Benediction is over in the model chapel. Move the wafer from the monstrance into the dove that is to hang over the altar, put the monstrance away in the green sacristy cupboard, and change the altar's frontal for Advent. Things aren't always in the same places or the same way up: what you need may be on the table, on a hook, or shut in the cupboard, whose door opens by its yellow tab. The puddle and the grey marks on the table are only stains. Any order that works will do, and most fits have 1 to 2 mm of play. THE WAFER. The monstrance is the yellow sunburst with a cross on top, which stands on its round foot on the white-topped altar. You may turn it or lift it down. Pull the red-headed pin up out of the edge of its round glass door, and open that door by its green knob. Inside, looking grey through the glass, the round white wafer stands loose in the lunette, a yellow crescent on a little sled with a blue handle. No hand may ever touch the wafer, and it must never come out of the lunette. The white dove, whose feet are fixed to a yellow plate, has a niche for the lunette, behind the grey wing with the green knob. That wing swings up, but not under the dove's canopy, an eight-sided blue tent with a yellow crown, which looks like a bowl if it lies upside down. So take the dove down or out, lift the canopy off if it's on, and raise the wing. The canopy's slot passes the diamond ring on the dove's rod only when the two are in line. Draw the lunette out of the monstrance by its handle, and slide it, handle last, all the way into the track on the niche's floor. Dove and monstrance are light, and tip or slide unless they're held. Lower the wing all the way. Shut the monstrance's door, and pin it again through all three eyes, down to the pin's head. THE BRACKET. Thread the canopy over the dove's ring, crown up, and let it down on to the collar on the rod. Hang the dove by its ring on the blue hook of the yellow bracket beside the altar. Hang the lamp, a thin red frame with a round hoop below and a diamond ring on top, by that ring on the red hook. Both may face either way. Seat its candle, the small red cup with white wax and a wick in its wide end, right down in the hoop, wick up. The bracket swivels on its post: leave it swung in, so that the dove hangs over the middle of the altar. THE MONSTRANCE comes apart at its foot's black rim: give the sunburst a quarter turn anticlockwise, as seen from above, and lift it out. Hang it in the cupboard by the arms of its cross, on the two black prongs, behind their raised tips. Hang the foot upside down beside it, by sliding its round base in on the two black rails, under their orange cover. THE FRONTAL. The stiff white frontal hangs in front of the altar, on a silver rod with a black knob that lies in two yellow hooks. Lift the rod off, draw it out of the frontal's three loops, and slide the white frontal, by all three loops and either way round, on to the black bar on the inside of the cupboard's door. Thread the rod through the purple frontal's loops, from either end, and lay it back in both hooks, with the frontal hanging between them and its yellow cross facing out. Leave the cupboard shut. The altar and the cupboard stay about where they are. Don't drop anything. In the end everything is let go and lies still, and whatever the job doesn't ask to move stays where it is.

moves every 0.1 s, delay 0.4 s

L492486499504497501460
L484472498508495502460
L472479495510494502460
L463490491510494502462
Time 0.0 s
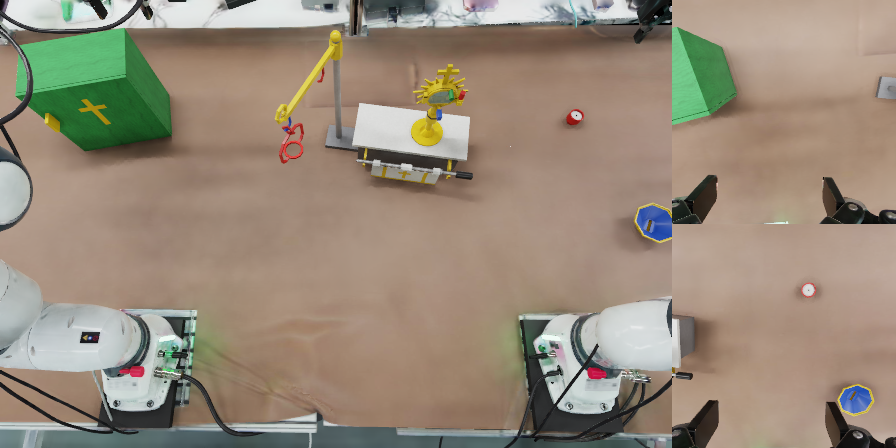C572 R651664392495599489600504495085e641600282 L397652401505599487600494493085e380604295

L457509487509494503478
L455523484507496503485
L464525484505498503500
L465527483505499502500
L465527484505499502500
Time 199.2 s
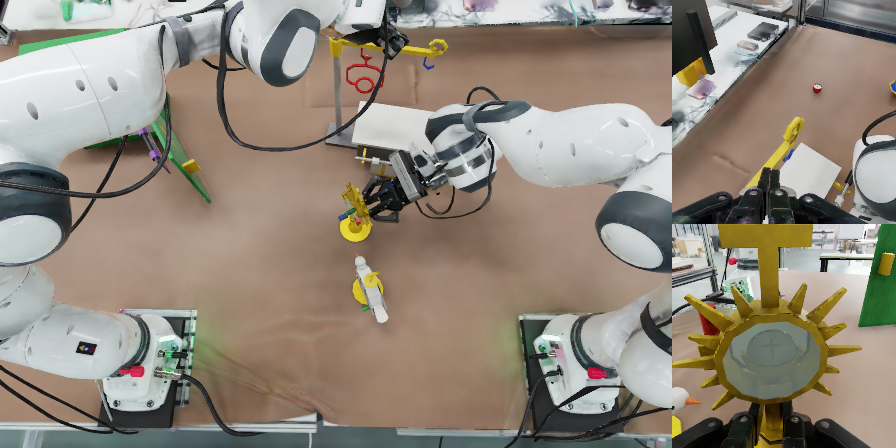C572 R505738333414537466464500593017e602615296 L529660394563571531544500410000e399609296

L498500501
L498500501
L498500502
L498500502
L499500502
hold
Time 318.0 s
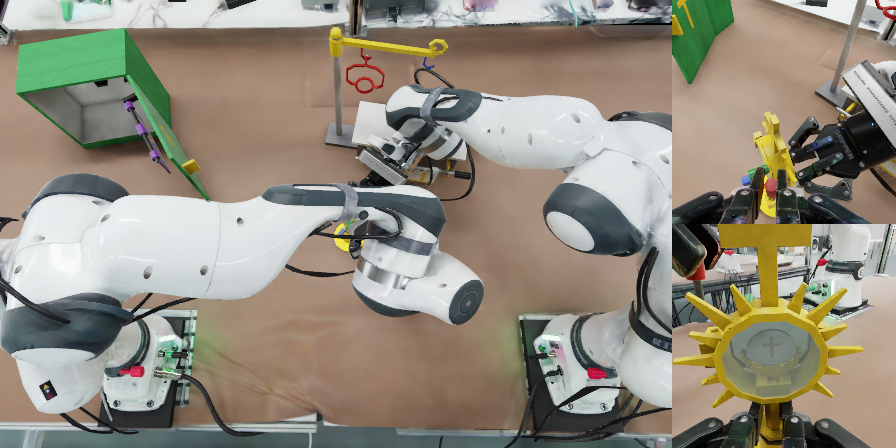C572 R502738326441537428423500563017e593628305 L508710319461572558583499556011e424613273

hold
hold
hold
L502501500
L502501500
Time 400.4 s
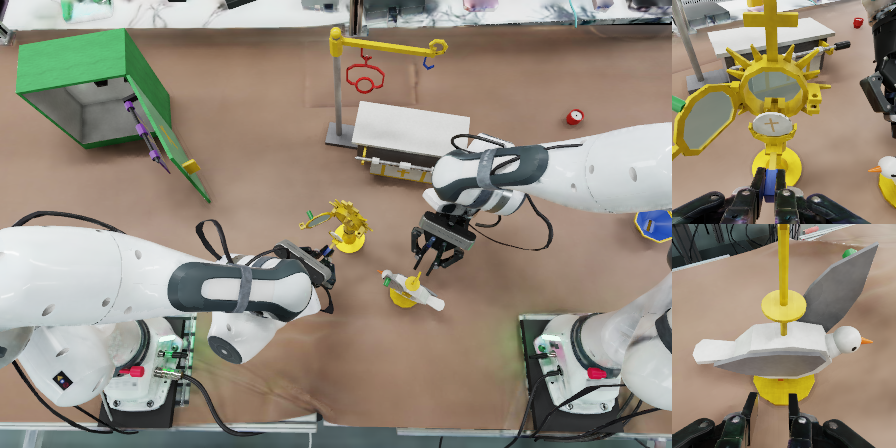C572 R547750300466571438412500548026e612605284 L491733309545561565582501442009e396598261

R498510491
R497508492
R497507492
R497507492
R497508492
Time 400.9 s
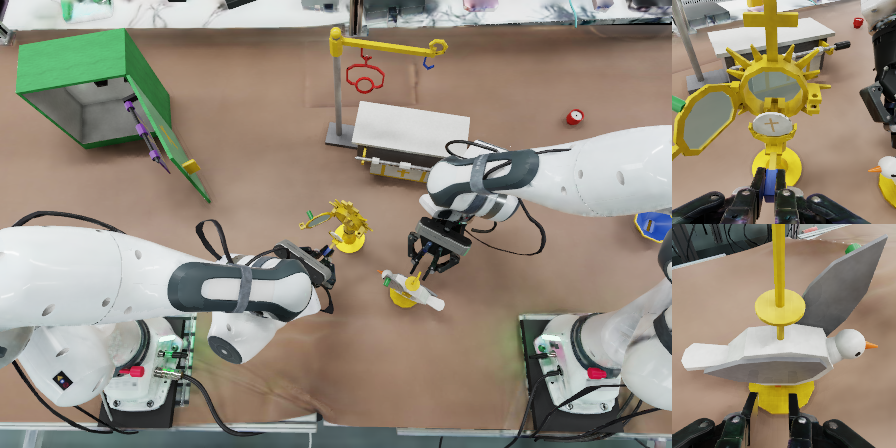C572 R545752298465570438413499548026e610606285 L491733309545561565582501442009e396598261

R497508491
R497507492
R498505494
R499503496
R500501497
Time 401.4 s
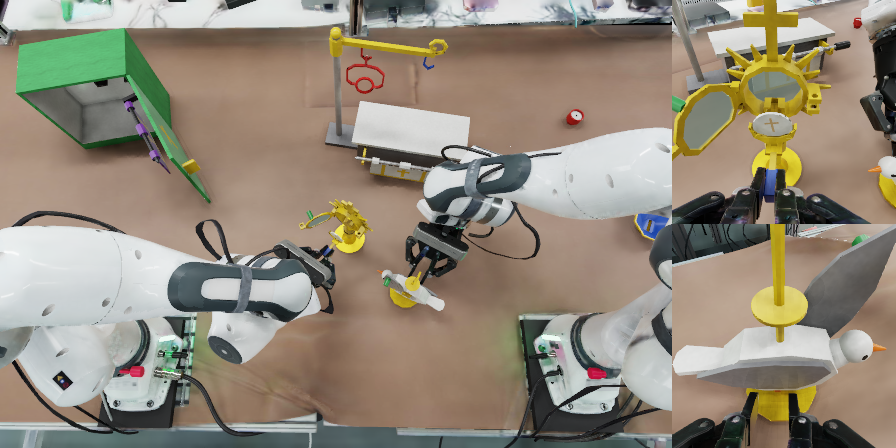C572 R543755296465570438413499549026e608607285 L491733309545561565582501442009e396598261

hold
hold
hold
hold
hold
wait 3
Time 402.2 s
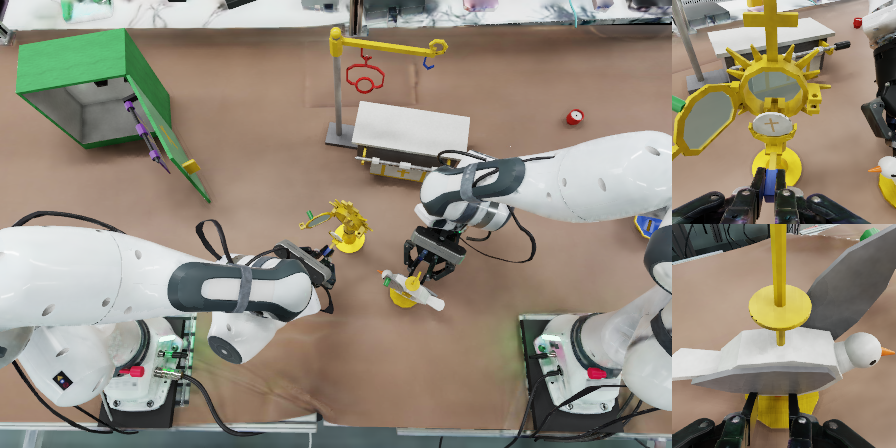C572 R543756294465570438412499548026e607608285 L491733309545561565582501442009e396598261

hold
hold
hold
hold
hold
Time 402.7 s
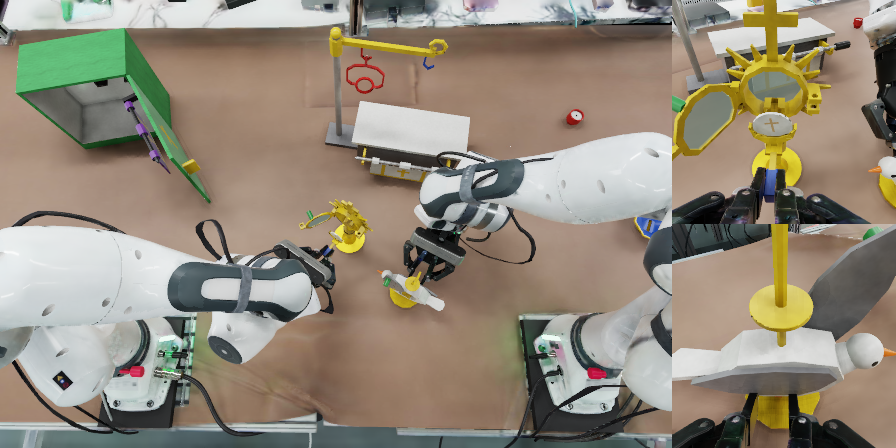C572 R543757294466571438412500548026e606608285 L491733309545561565582501442009e396598261

hold
L504504486500499500491
L508508473500498500491
L512511461500496500491
L515514454501496500491
L516516453501496500491
L516518455500495501491
L518520458500494501491
L521522460500494501491
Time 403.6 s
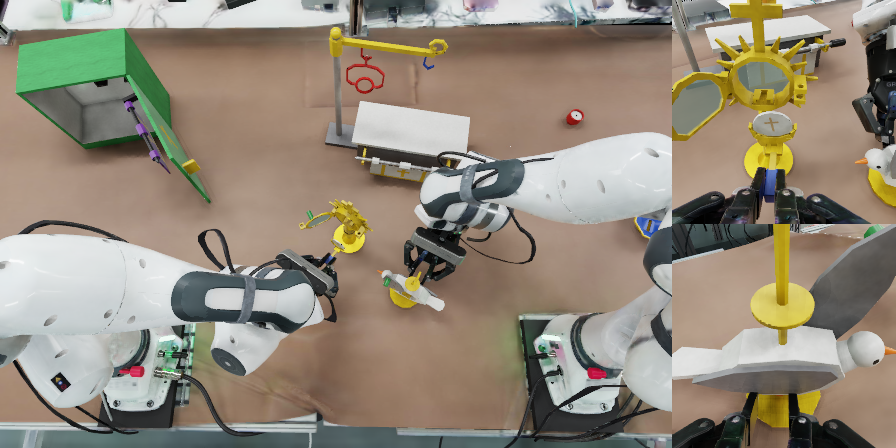C572 R543757294466571438412500548026e606608285 L492734303545561565583500444009e398598261

L524524464500495501491
L524526466499495501491
L525527469499494501491
L526527471499494501491
L529527472499493501491
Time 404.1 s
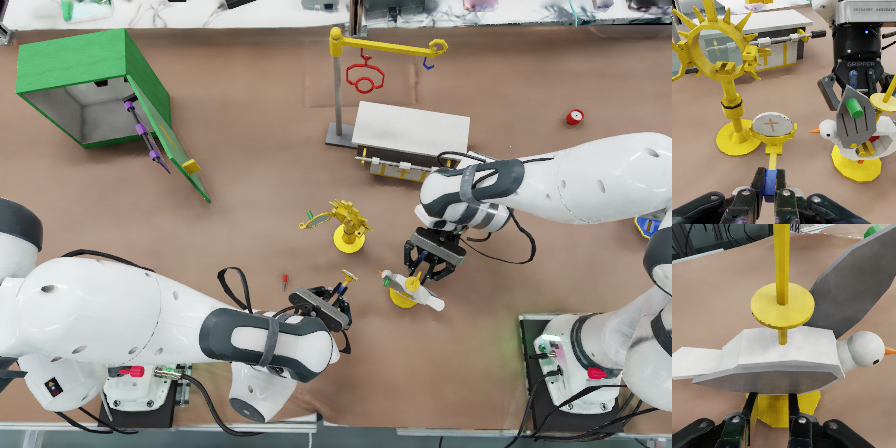C572 R543757294466571438412500548026e606608285 L500738287543560568584500446009e407601262

L530528471499494501491
L532528472499494501491
L532529473499494501491
L531528475499494501491
L529527478500494502491
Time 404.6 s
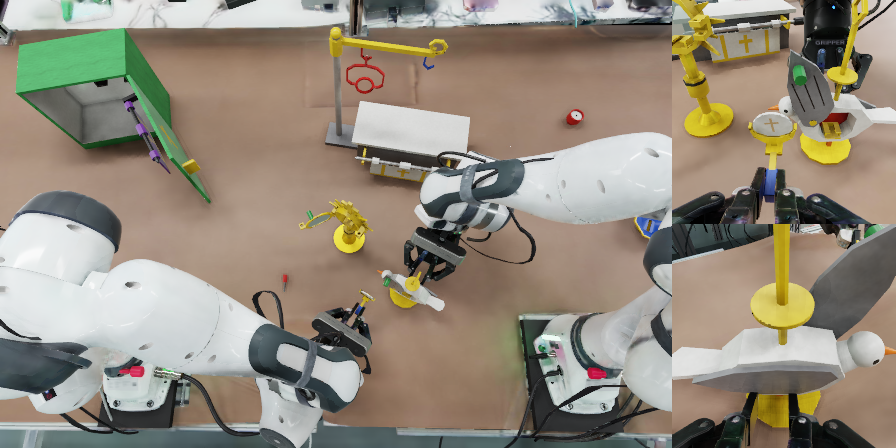C572 R543757294466571438412500548026e606608285 L510746277541560569586500449009e421609266

L522522483500494502491
L518517493500495502491
L514512502500496502491
L510508507500497502491
L508504509501498502491
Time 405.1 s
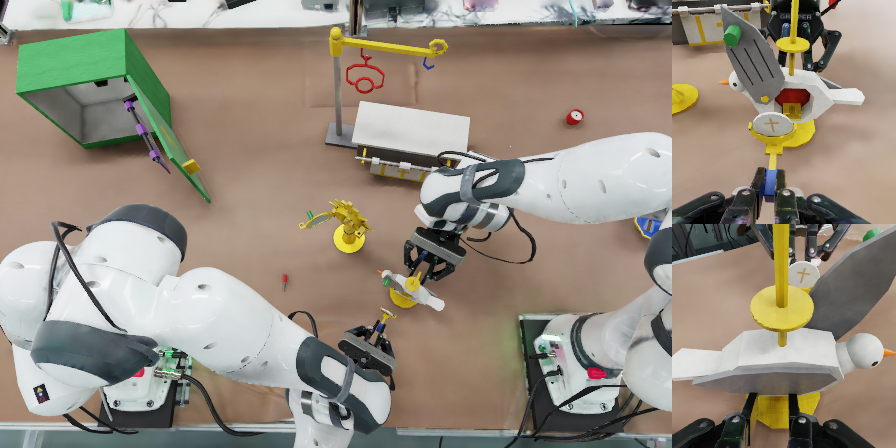C572 R543756294466571438412500548026e606608285 L522754268539560570588499452009e435621268

L506503507
L505502505
L504502504
L504503504
L504504505
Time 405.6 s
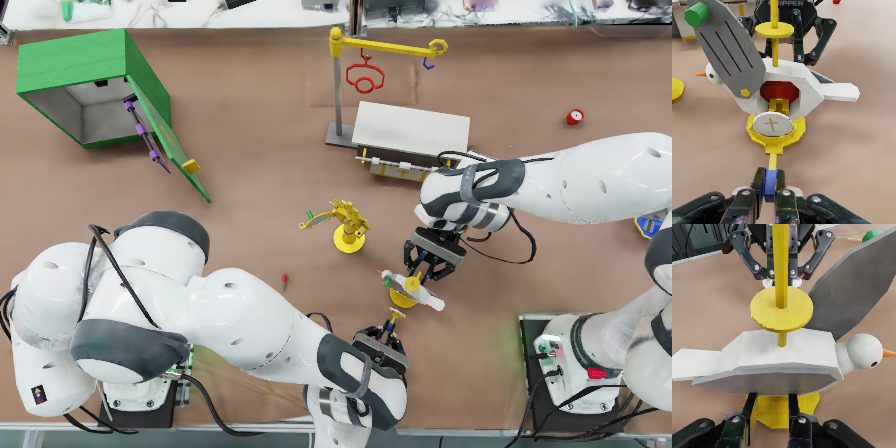C572 R543756294466571438412499548026e606608285 L528758269537560571589499454009e440626268

L504504504
L504504501
L503504498
L502503497
L502503496
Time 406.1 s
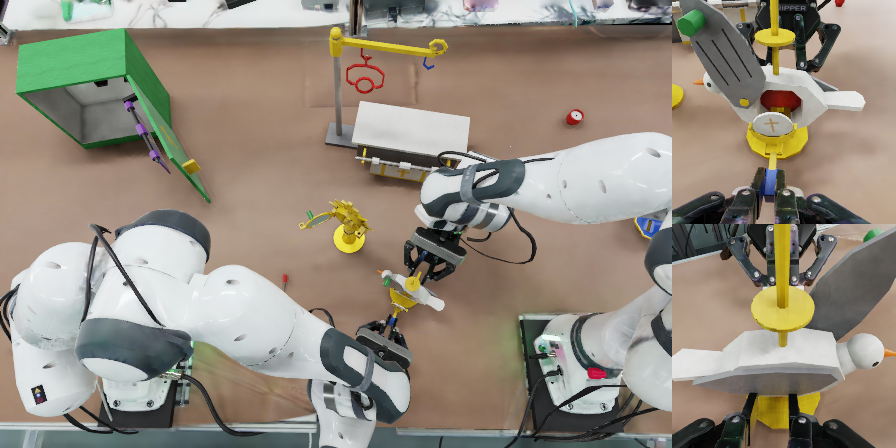C572 R543756294466571438412500548026e606608285 L529758273536560572589500455009e440627269

L502503496
L502503496
L502503496
L502503496
L501503497
L501502497
L500501498
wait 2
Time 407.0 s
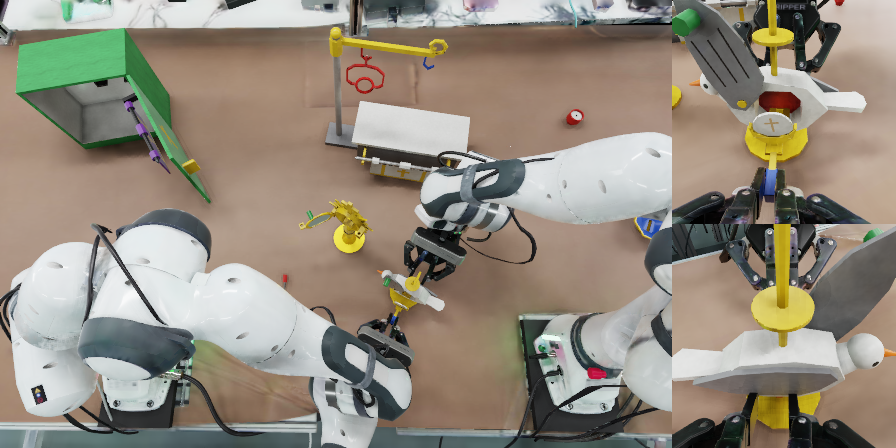C572 R543756294466571438412500548026e606608285 L530759273536560572589501455009e440628269

hold
hold
hold
hold
hold
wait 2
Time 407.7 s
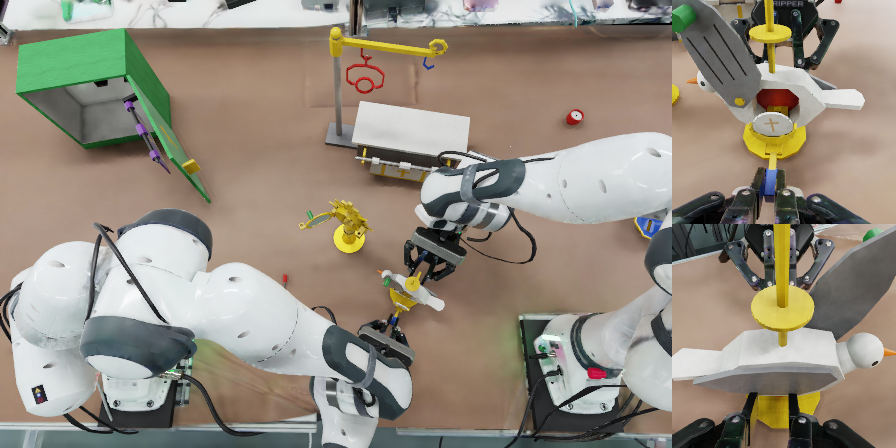C572 R543756294466571438412500548026e607608285 L530759273536560571589501455009e440628269

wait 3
L501500503
L503500506
L504501508
L505502510
L505502508
L505502507
L506503507
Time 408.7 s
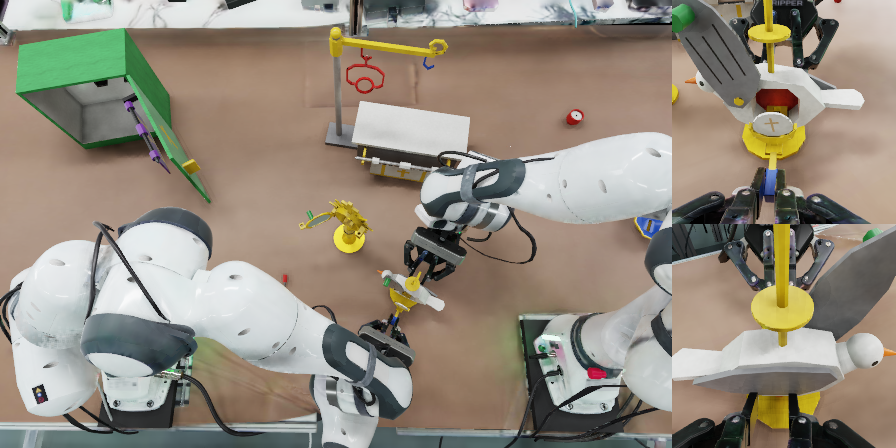C572 R543756294466571438412500548026e607608285 L530759273536561571589501455009e440628270

L506502506
L505502504
L504502503
L503502502
L503502501
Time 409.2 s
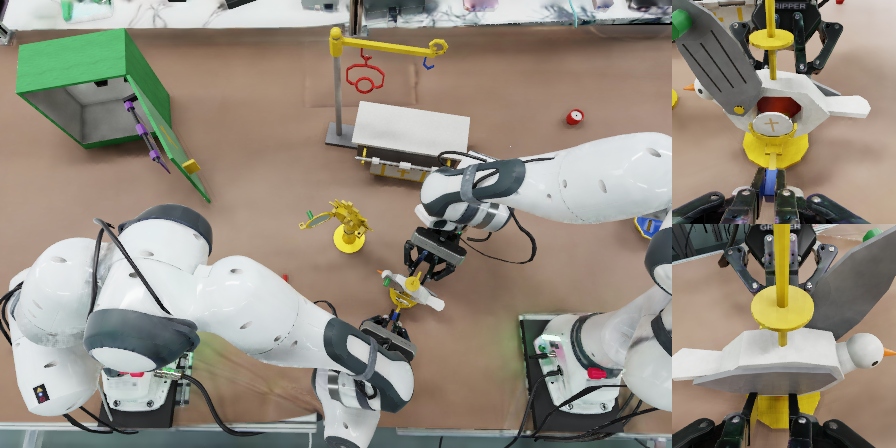C572 R543756294466571438412500548026e607608285 L531759276536560571589501455009e441628271

L503502501
L502501500
hold
hold
hold
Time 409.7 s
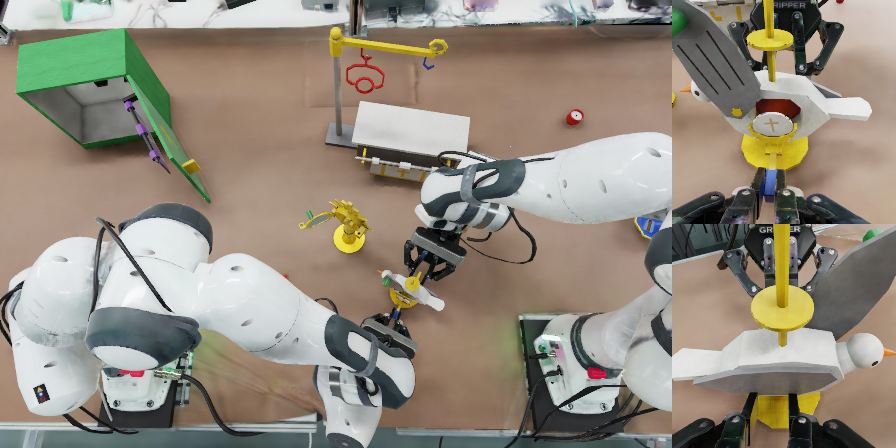C572 R543756294466571438412500548026e607608285 L532760277535561571589501455009e441629272

hold
hold
hold
hold
hold
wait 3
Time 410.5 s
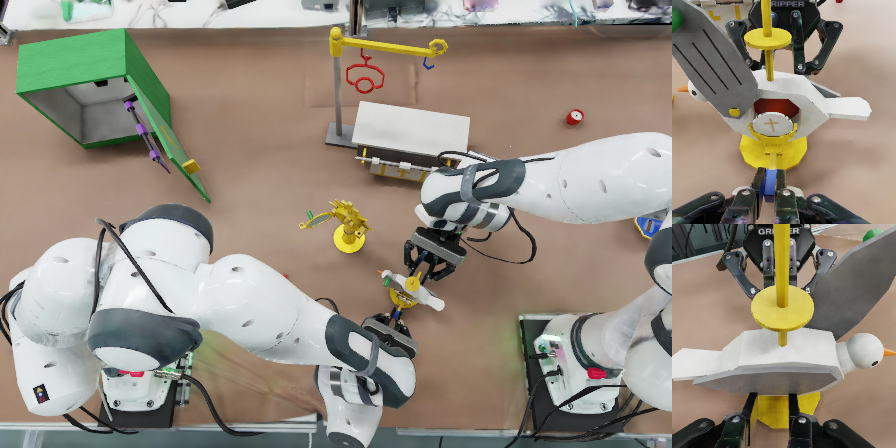C572 R543756294466571438412500548026e607608285 L532760277536561571589501455009e441629271

L500500502
L501500504
L502500505
L502501506
L502501504
L501501502
hold
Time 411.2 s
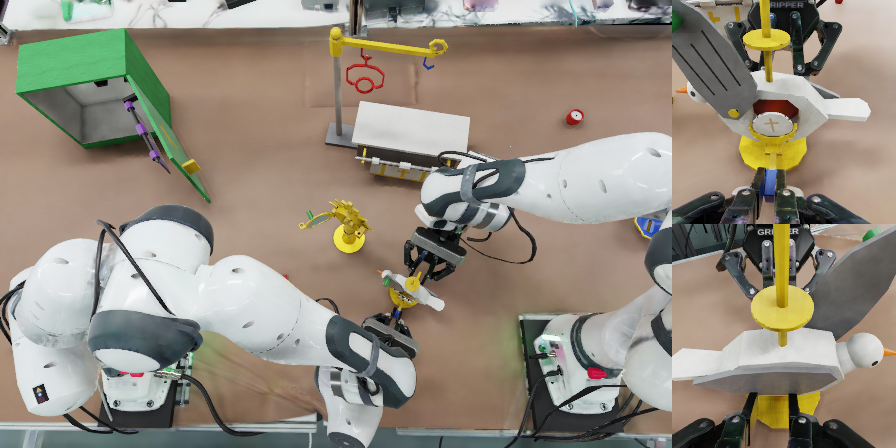C572 R543756294466571438412500548026e607608285 L533760277536560571589501455009e441629271

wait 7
L501501501
L501502501
L501502501
L500502500
hold
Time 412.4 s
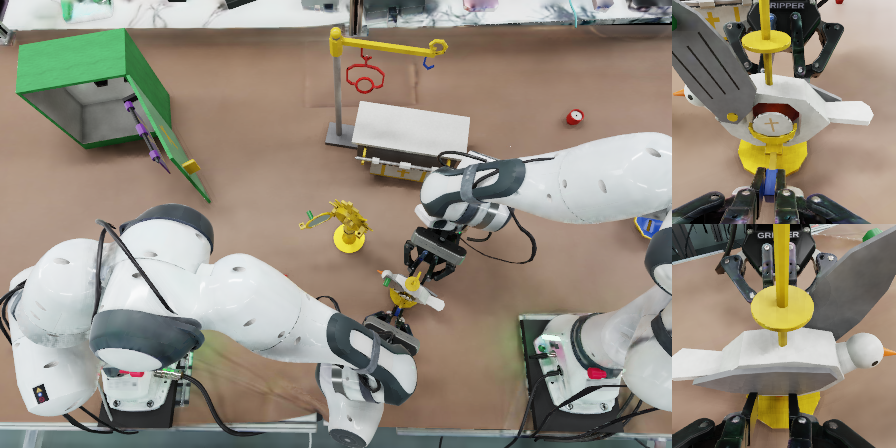C572 R543756294466571438412500548026e607608285 L533760278536560571589501455009e441629271

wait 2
L501500501500500501491
L502500503
L502500505
L502501506
L502501506
L503500506
L503500506
